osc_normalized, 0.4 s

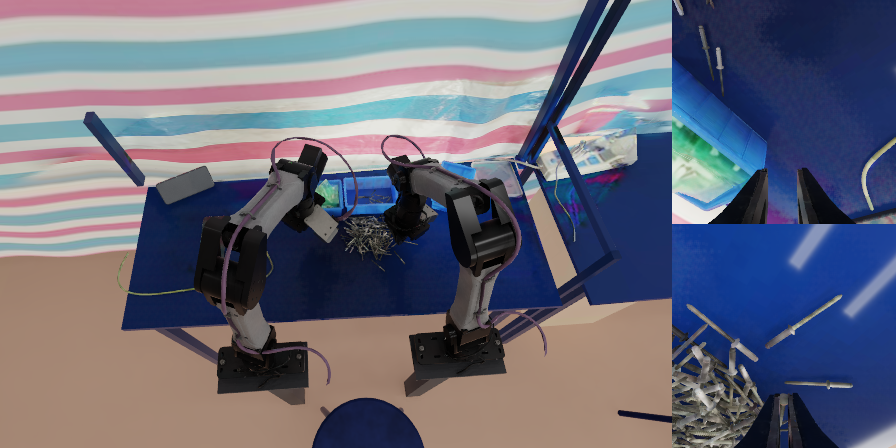R 277 -129 39, -18 11 -98, -81 -58 8, 4. L 317 117 106, 16 5 -99, -77 63 -9, 14. Camera -172 44 973, 48 -1 -88, -6 -100 -2

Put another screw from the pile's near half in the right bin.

[0.031, -0.028, 0.182, 0.009, -0.007, 0.006, 1.00, 0.000, 0.000, 0.000, 0.000, 0.000, 0.000, 0.66]
